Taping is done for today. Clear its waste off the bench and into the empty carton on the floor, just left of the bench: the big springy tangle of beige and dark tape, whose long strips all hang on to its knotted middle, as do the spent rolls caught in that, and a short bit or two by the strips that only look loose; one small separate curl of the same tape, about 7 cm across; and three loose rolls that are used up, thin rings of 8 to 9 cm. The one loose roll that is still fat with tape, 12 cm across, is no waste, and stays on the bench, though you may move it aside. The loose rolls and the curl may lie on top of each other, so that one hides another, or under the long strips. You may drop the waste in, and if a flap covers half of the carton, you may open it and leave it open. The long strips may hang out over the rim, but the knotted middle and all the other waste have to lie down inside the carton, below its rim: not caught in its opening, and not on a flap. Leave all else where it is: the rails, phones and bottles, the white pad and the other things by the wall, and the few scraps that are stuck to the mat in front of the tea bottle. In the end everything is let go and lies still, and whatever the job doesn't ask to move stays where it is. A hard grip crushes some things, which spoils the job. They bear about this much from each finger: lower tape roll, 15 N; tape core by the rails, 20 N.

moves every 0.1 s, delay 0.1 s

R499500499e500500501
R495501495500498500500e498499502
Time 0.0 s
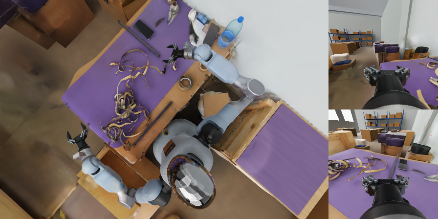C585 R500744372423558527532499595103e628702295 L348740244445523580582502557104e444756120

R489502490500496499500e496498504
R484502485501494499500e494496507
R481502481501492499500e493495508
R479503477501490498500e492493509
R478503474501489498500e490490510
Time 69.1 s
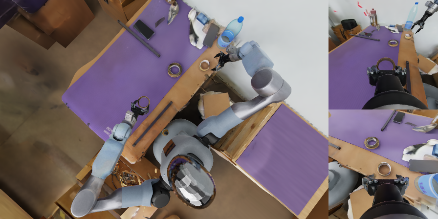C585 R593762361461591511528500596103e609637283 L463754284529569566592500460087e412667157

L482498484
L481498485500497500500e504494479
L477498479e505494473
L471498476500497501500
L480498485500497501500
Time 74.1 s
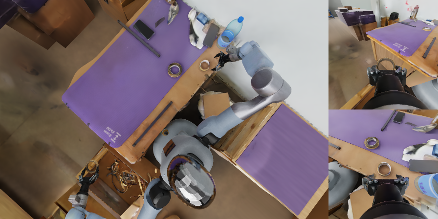C585 R593762361461591511528500596103e609637283 L371763170494569572600500508087e458712079

L489517474500497500500
L488522468500496499500
L491516477499496499500
L492517478499497500500
L492520475500497500500e501493498
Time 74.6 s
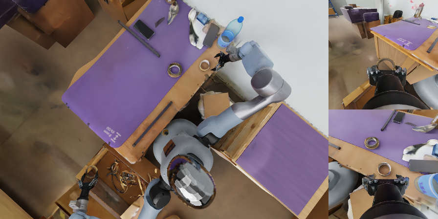C585 R593762361461591511528500596103e609637283 L366771158490569571599501513087e460712079

L491525470500495499500e501492498
L494519478499497500500
L494519480499498500500
L492522476499497500500
L491525472499496500500
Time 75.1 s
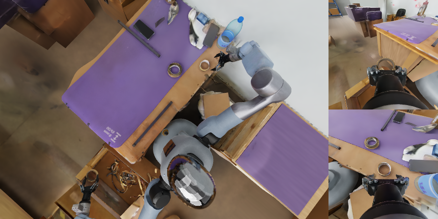C585 R593762361461591511528500596103e609637283 L363782146487569571598500518087e460711078

L493517481500497500500
L494514484
L494513486499498500500
L495513485
L496509489500498500500
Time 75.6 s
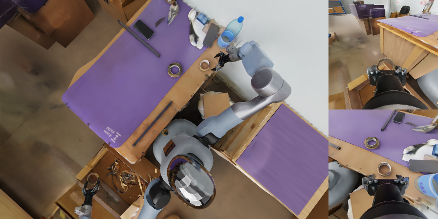C585 R593762361461591511528500596103e609637283 L361790138484570570598500522087e458711079

L496507491
L496506492e496494501
L496505493e495494501
L498506493
L498506493499499500500
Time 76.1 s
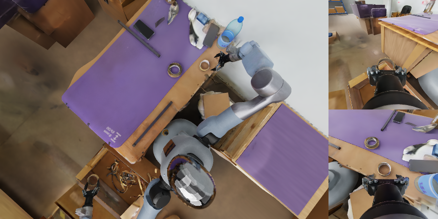C585 R593762361461591511528500596103e609637283 L360793134483569570597500523087e457710080

L497505494
L497503496
L497501498
L497499500
L498499500
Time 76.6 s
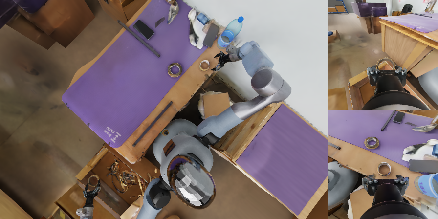C585 R593762361461591511528500596103e609637283 L359795133483570570597500524087e456710080

L498499499
L498499499
hold
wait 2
L500494500500499500517
L500488500500499500517
